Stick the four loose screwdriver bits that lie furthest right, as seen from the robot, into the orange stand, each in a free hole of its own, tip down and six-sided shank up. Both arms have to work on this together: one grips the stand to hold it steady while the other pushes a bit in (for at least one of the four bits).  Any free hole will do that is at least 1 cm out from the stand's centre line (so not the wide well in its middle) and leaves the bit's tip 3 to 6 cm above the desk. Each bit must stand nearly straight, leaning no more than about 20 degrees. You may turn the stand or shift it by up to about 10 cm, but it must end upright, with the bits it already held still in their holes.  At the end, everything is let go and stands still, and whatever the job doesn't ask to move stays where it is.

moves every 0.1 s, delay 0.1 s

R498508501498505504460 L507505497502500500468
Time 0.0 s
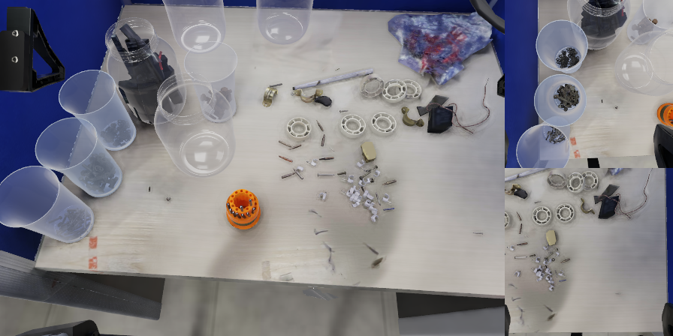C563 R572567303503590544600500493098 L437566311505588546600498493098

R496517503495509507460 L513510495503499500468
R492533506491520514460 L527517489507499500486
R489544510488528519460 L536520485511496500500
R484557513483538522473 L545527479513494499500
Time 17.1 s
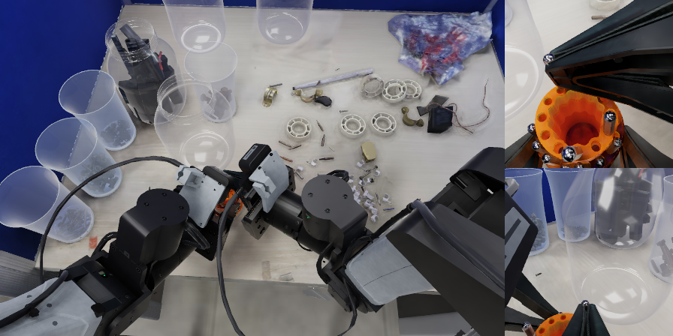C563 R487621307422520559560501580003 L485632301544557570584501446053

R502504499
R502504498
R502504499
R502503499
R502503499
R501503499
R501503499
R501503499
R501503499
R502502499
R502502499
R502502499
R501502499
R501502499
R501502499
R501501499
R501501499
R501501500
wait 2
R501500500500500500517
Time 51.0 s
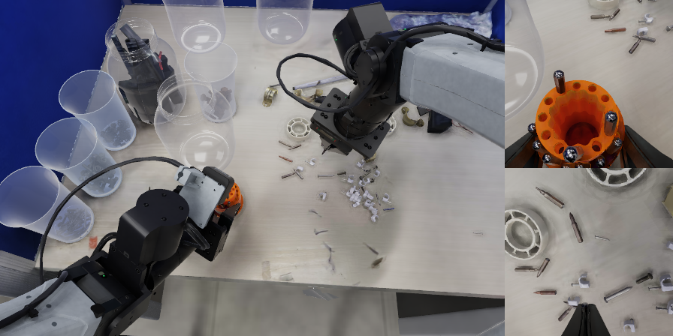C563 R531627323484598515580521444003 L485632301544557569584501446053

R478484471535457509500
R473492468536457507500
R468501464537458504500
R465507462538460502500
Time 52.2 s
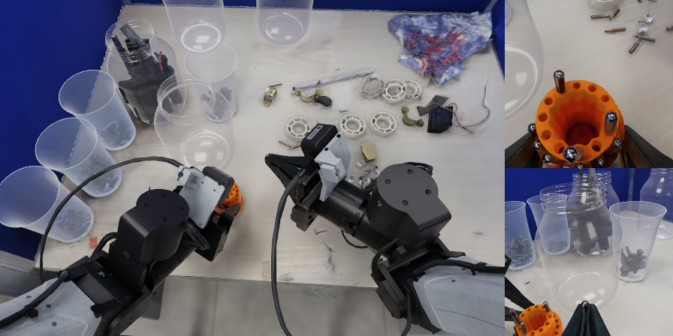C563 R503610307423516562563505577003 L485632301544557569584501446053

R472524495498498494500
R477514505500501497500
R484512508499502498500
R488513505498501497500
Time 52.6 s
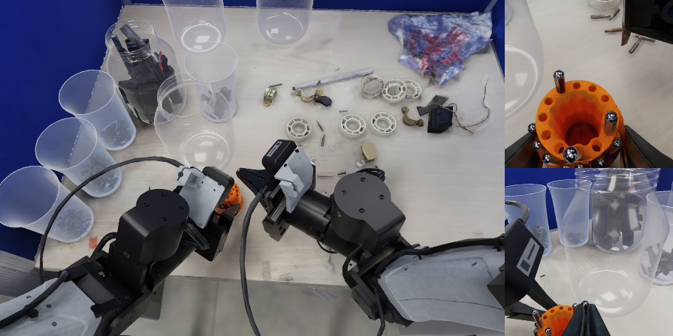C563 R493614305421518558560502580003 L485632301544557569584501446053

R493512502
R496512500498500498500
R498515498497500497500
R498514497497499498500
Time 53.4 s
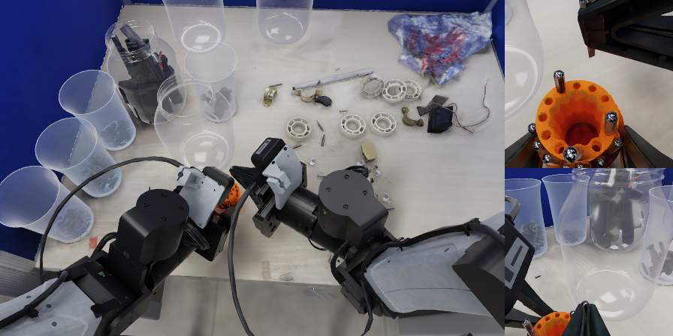C563 R491616306422520559561502579003 L485632301544557569584501446053

R499503498
hold
hold
hold
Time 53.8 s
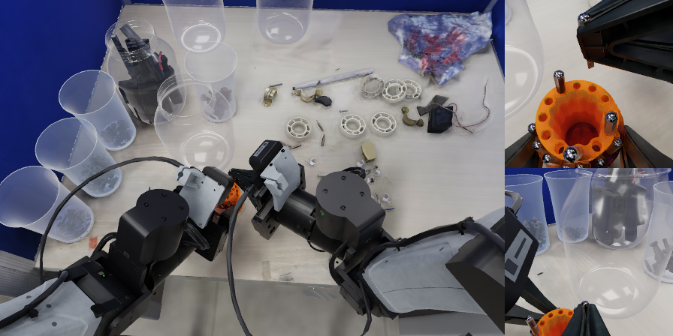C563 R490617306422521559560502580003 L485632301544557569584501446053

hold
R499501500
R498501500
R497501500
R497500501
R497501502
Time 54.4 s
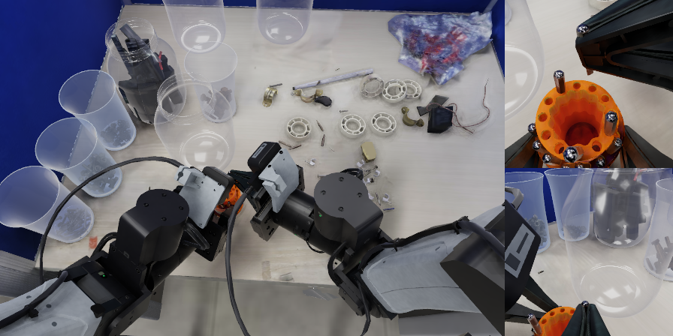C563 R490618306422522558560502580003 L485632301544557569584501446053

R498503502
R498504502
R499505501
R499505501
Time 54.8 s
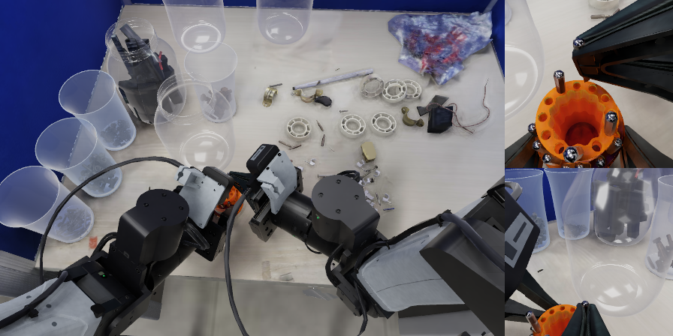C563 R490619306422521559560502580003 L485632301544557569584501446053

R499505501
R499505501
R500507501
R500508501
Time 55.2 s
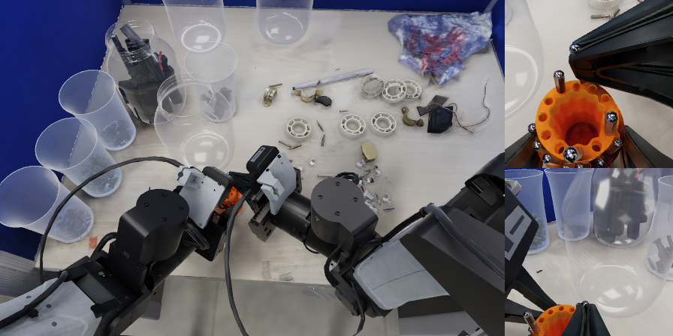C563 R489620306422520559560501580003 L485632301544557569584501446053

R500510500
R500509500
R501508500
R501504500
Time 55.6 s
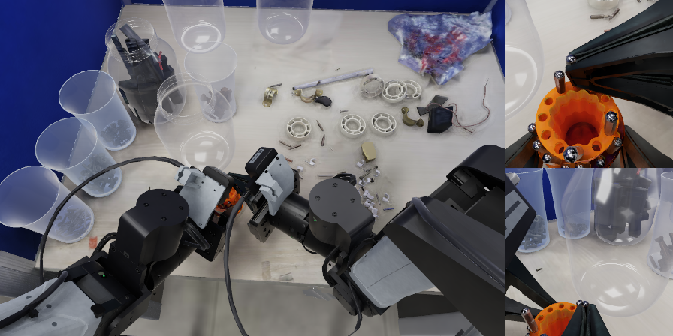C563 R489621306421520559560501580003 L485632301544557569584501446053

R501504500
R501504500
R501503500
R501503500
R501502501
R501502500
R501502500
R501502500
R501502500
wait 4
R501501500500500499514
R501501500500500499513
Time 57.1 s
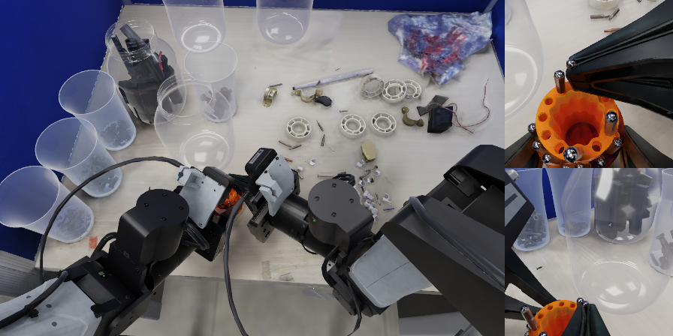C563 R489622306422520559560502580006 L485632301544557569584501446053

R500501500500500500508
R499501498
R499501498
R499501497
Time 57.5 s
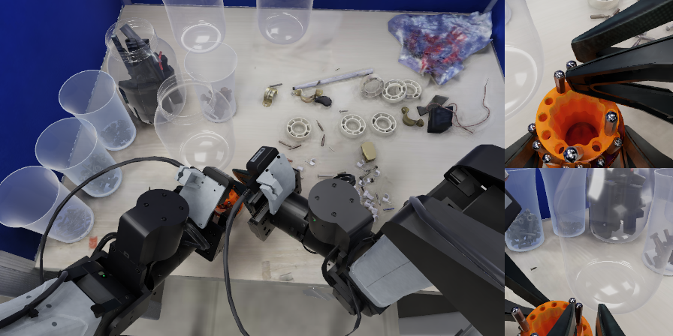C563 R490622307423520560562502578015 L485632301544557569584501446053

R500499496
R502498495
R509492491
R515487486
R526479486501498500500
R533470492504498500500
R537469509509500484500
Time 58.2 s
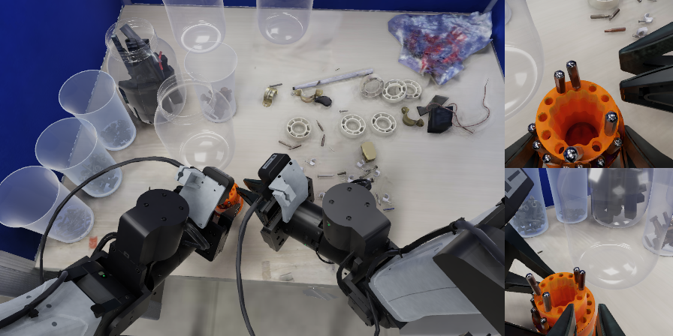C563 R494623303423526558562504579016 L485632301544557569584501446053

R536473520514499467500
R532467536521492457500
R530460551526486453500
R532468555523480449500
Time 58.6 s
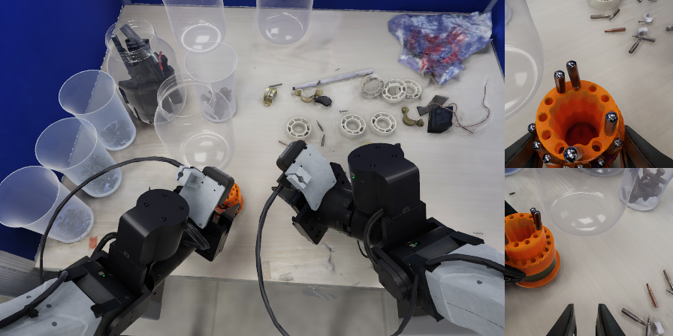C563 R509624305438558553558489580016 L485632301544557569584501446053

R534476555519475447500
R535483554514469448500
R536487553509465450500
R533493550506463456500
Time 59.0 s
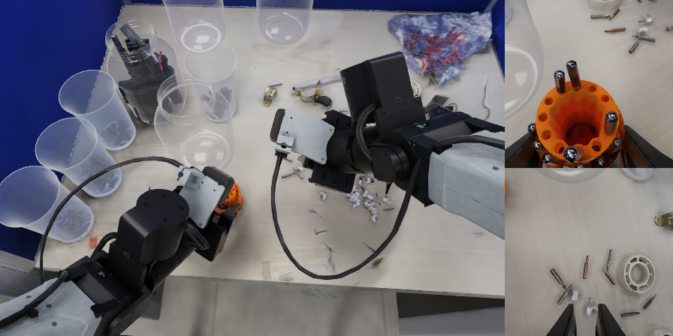C563 R520621317464585539522467592016 L485632301544557569584501446053

R529499547502462460500
R524507538499464466500
R519511533497466471500
R514512526496470477500
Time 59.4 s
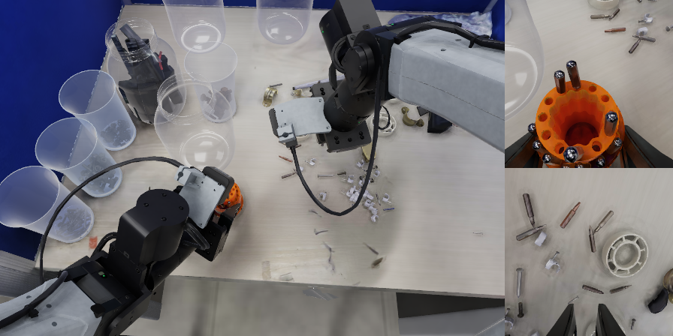C563 R527626327488597520475477594016 L485632301544557569584501446053

R510511523496472481500
R506508518497476485500
R504505516497480488500
R501501514499484492500
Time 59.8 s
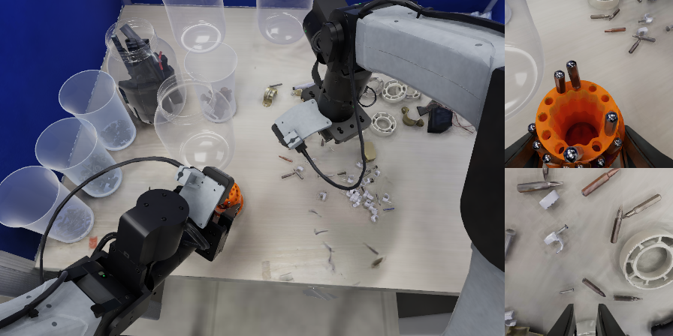C563 R531633331502600506449496586016 L485632301544557569584501446053

R499500513500487494500
R498496511502491496500
R497494510503494498500
R497493509504496499500
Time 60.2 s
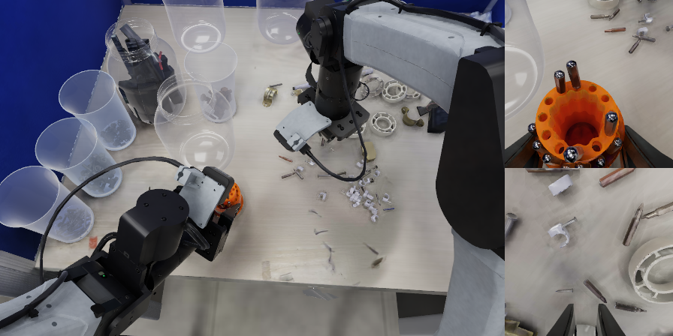C563 R532635332507600502441502581016 L485632301544557569584501446053

R497493509504496499500
R497493509504497499500
R497493509504497499500
R497494507503498499500
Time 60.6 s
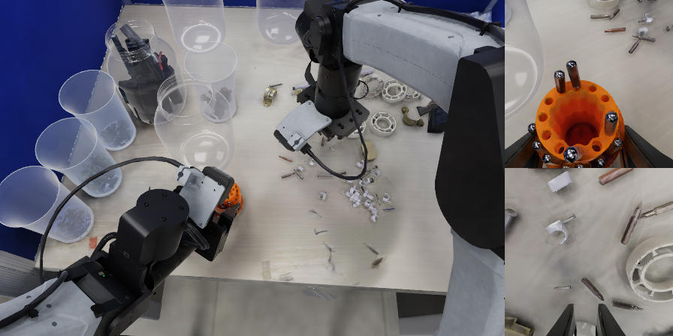C563 R532634333507600503439502579016 L485632301544557569584501446053

R499497504
R499498503
hold
hold
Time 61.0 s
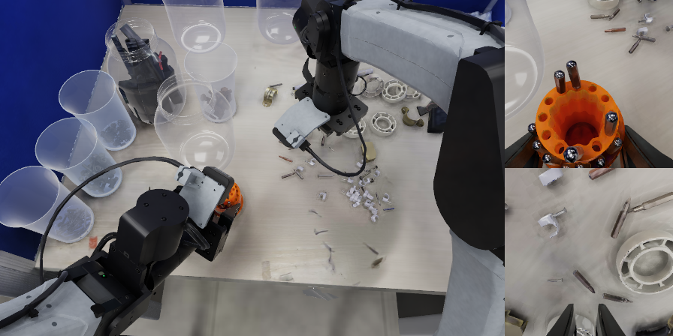C563 R531633334508600506438501578016 L485632301544557569584501446053

hold
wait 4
R502503496500500500508
R503506493500501500508
R503509492
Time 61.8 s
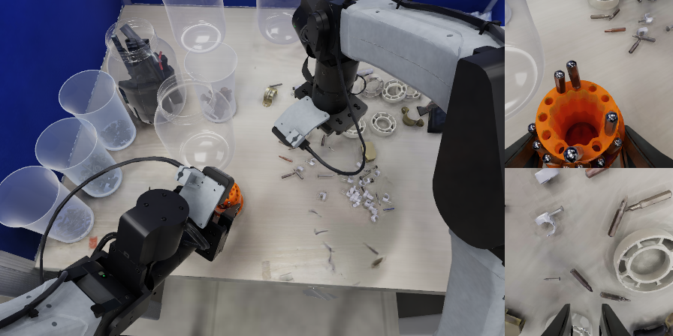C563 R531633334508599506438501578021 L485632301544557569584501446053

R503510492
R503509494
R503509494
R502510494
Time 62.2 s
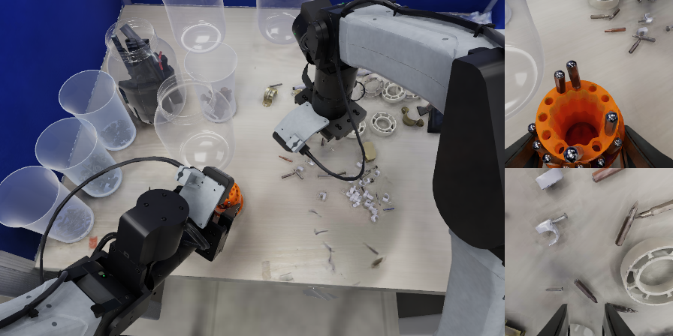C563 R531636334508600505438501578023 L485632301544557569584501446053

R502510495
R502511495
R503512494
R503513494
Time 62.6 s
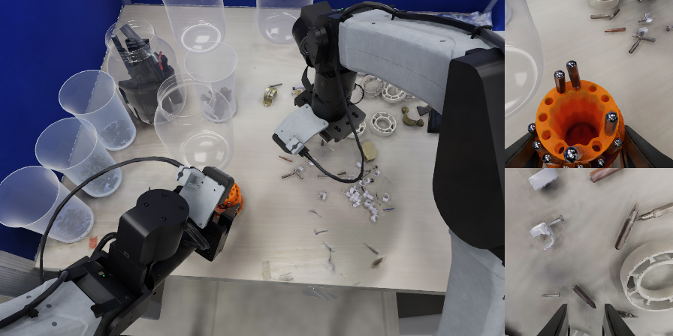C563 R531637334508599507438500578023 L485632301544557569584501446053

R503515494
R502515495
R502515495
R503512495
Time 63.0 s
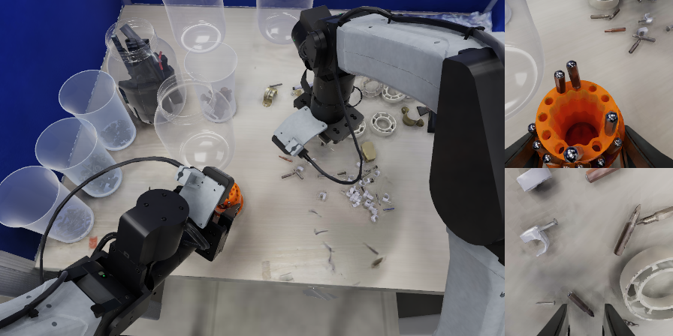C563 R531639334508599507438500578023 L485632301544557569584501446053

R503509495
R503508495
R503507495
R503507495
R503507495
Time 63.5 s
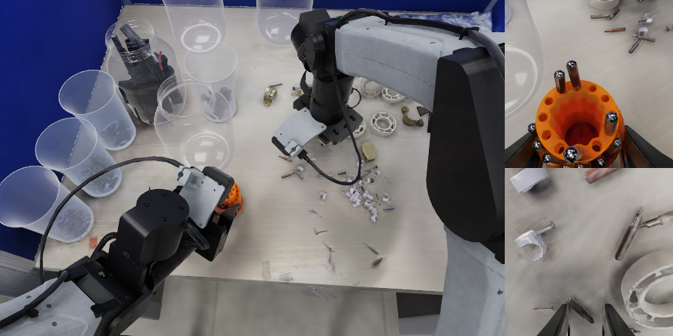C563 R531640334508599506438500578023 L485632301544557569584501446053

R503506495
R502504496
R502504496
R502504496
R502504496
R502504496
R502504496
R502504496
R502504496
R502504496
R502504496
R502504496499500500494
R502504496499500500494
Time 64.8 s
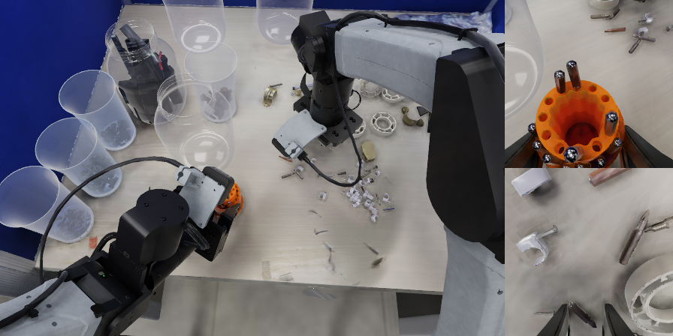C563 R531641334508599506438500578022 L485632301544557569584501446053

R503504495499500500489
R503504494498501499490
R504504494497501499493
R504503494497501499495
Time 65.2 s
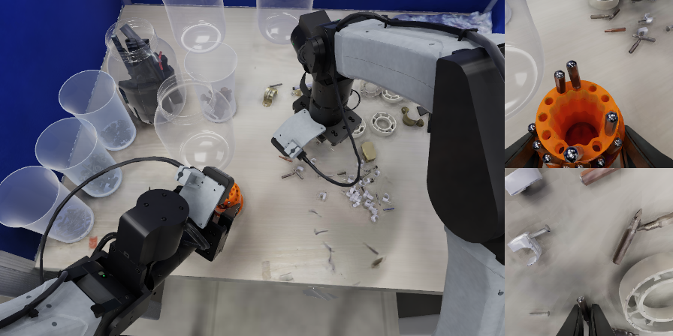C563 R531641335508599508438499578006 L485632301544557569584501446053

R503503495
R503503495
R503503495
R503503495
R503503495498501499504
R503503495
R503503495
R503503495
R502503495
R502503495
R502503495
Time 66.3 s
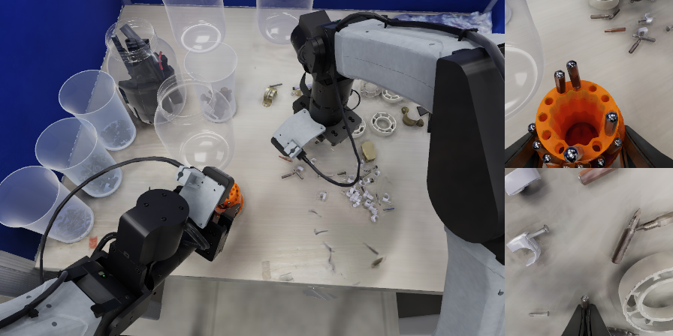C563 R531641335508599508438499579003 L485632301544557569584501446053

R502503495
R502503495
R502503495
R502503495
R501503495
R501503495
R501500498
R500497500
R500492501
R498487506
R496479509508506506500
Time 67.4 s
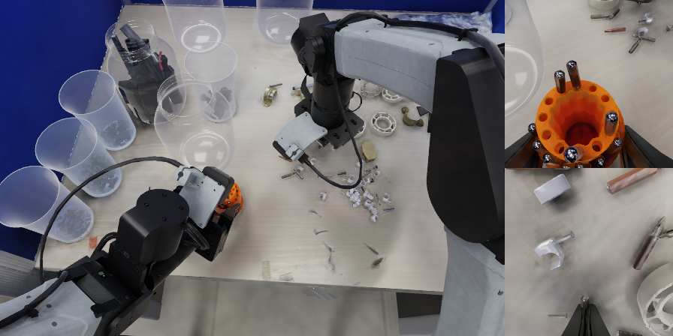C563 R532641332509600503438503579003 L485632301544557569584501446053

R495472513515514512500
R491458508522525521500
R488444505526533530500
R481435497527539539500
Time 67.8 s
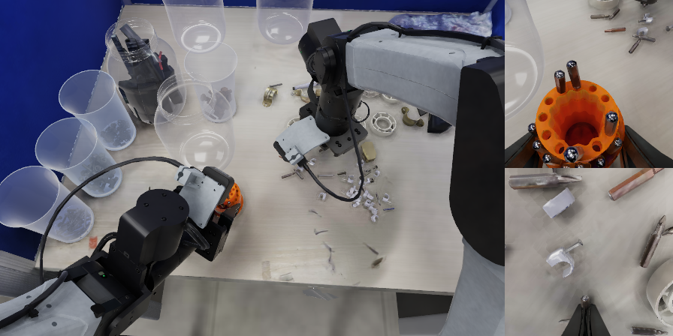C563 R532640330505600508447496584003 L485632301544557569584501446053

R475435490526541546500
R467448478519538552500
R462458471513535557500
R458466466507530562500
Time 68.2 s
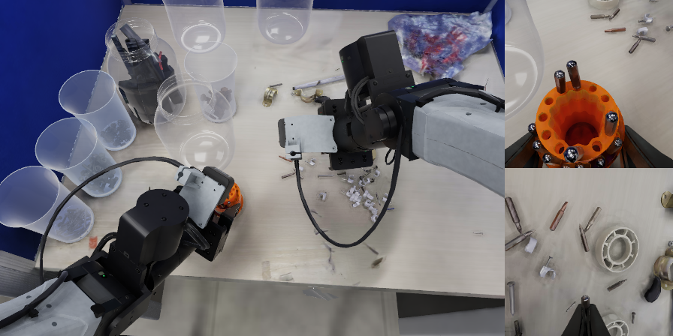C563 R528627325478589541492457590003 L485632301544557569584501446053

R456470462502525565500
R454472460497516564500
R456474459493509563500
R458476464490502557500
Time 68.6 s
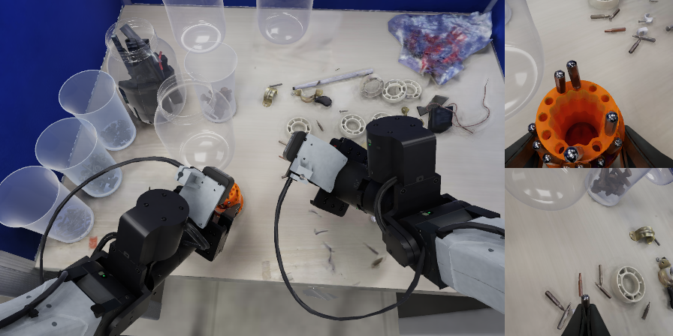C563 R516623313445554564549460577003 L485632301544557569584501446053

R459479467487497552500
R459488477486495538500
R459494484487495526500
R463491496493498516500
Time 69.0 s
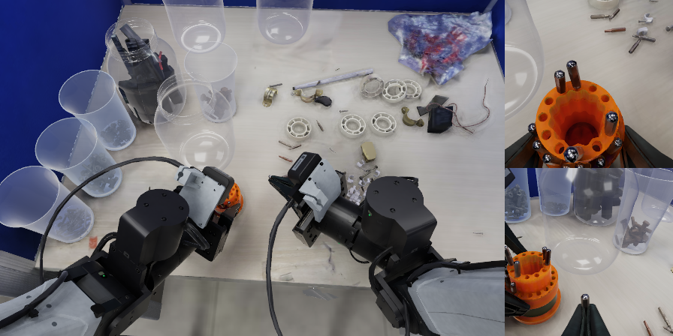C563 R504620303425527561561492579003 L485632301544557569584501446053

R468488506498501510500
R475482514502502507500
R478474520507502507500
R484472518508502507500
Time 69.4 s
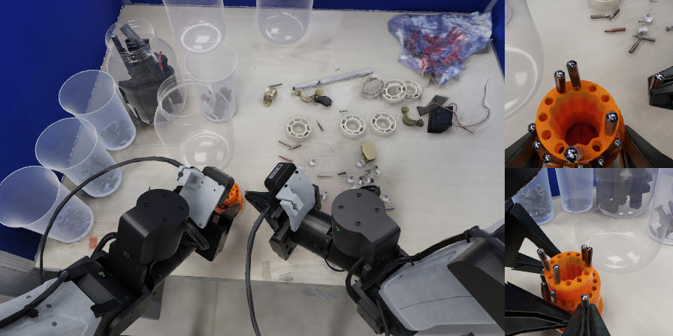C563 R496625300423529556560504580003 L485632301544557569584501446053

R487475514508501506500
R489473512508500506500
R489473511508500506500
R488472511508499506500
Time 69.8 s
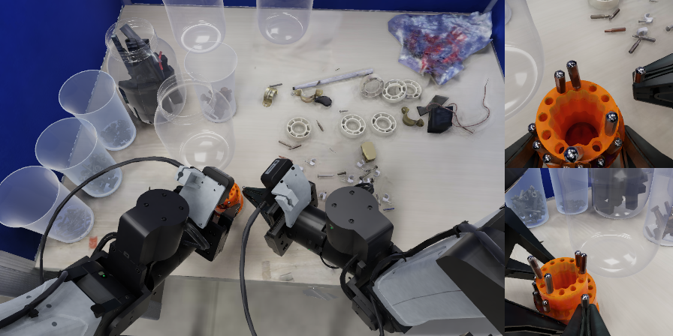C563 R496625301424529558561504579003 L485632301544557569584501446053

R488472511509499506500
R491476509507499505500
R495483505505500504500
R497488502503500503500
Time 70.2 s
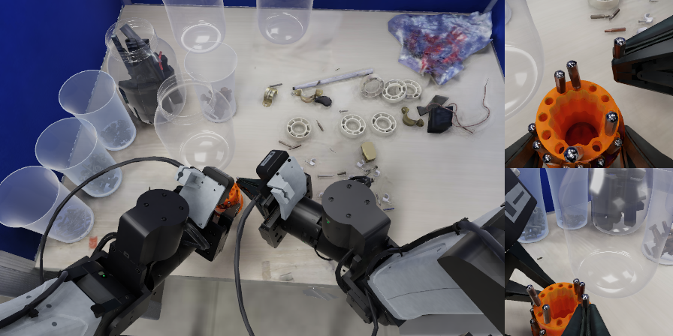C563 R493621304423524559561503579003 L485632301544557569584501446053

R499493501
R499496501
R500497501
hold
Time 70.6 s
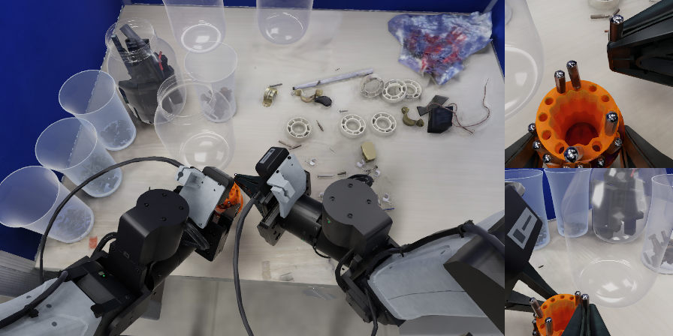C563 R493619304422521559561502579003 L485632301544557569584501446053

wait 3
R499500500
R497500501
R495500501
R494501500
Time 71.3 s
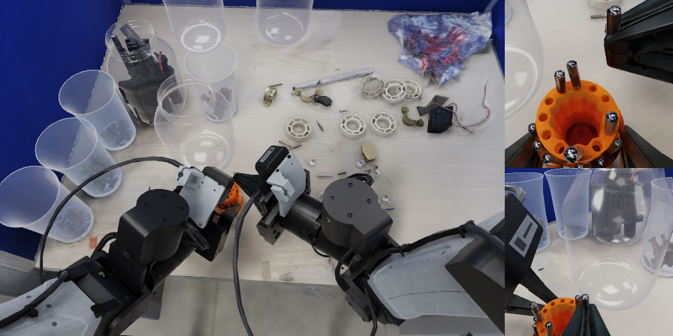C563 R492618304422521559561502579003 L485632301544557569584501446053

R497506499
R499511499
R499515499
R500520498497500497500
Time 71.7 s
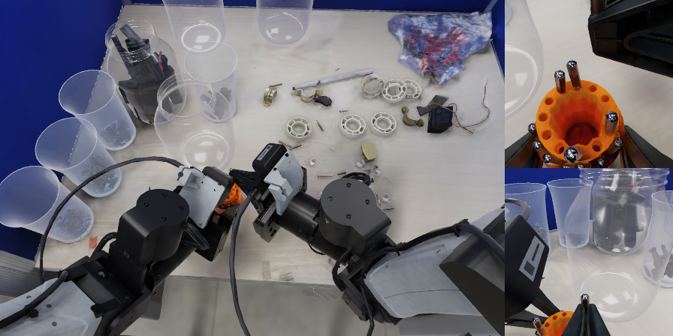C563 R491616305421517559560501580003 L485632301544557569584501446053

R500519498497500497500
R500518497497500497500
R500518497497499497500
R500517497497499497500
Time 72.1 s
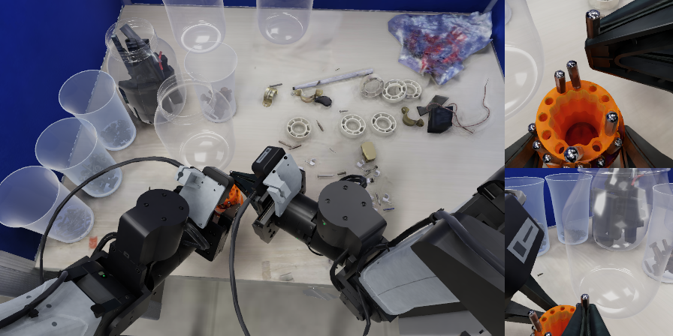C563 R491618305422517560561501579003 L485632301544557569584501446053

R500517497497500497500
R500516498497500497500
R500515498497500497500
R500513498497500497500
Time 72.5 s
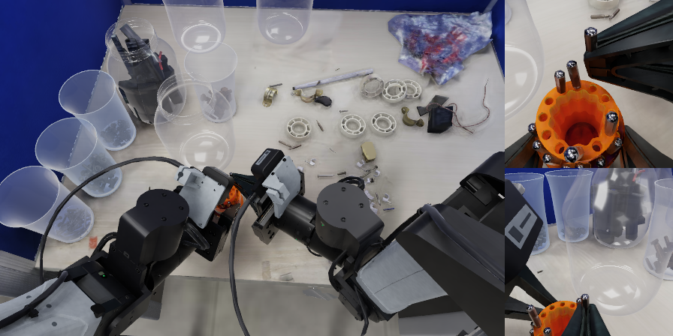C563 R491620305422518559561501579003 L485632301544557569584501446053

R500512498498500498500
R500511498498499498500
R500512497497499497500
R500509498498499498500
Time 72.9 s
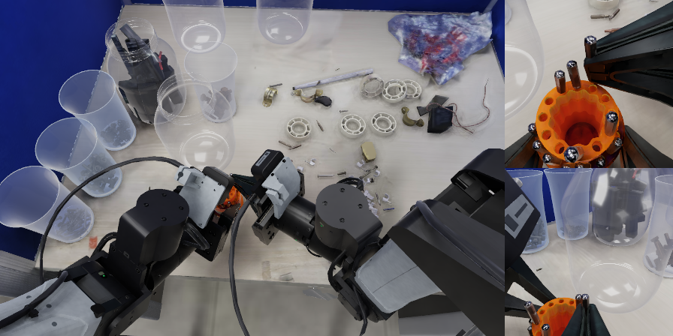C563 R491621305422518560561501579003 L485632301544557569584501446053

R501507498
R500506498
R501505498
R501505498
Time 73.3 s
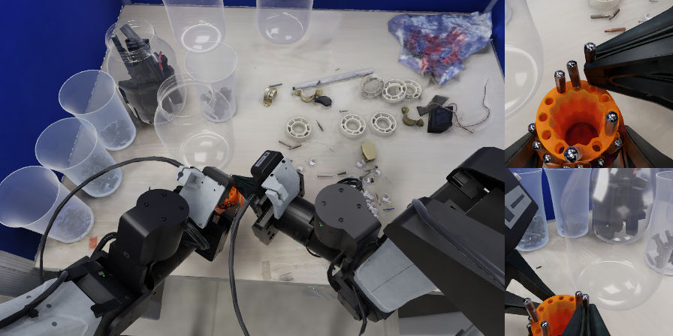C563 R491621305422519560561502579003 L485632301544557569584501446053

R501505498
R501505498
R501505498
R501504498
R501504498
R501504498
R501504498
R501504498
R501504498
R501504499
R501504499
R501504499
R501503499
R501503499
R501502499
R501502499
R501502499
R501502499
R501502499
R501502499
R501502499
R500502499
R500502499
R500500499
R500499498
R499499498
R499499497
R499500497
R499500497
R499502497
R499503497
R499503497
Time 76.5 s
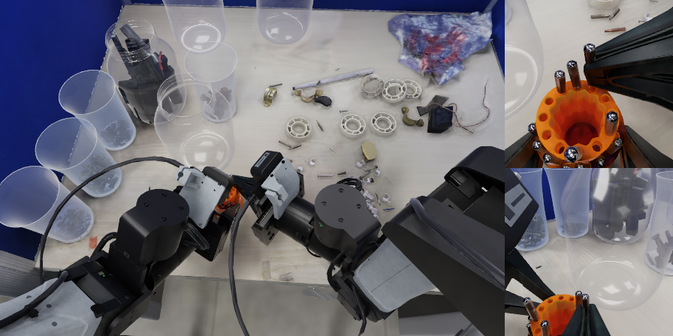C563 R491622305422519559561501579003 L485632301544557569584501446053

R499503497
R499503497
R499503497
R499503497
R499503497
R499503497
R499503497
R499503497
R499503497
R499503497
R499503497
R499503497
R499500497
R499497497
R499494497
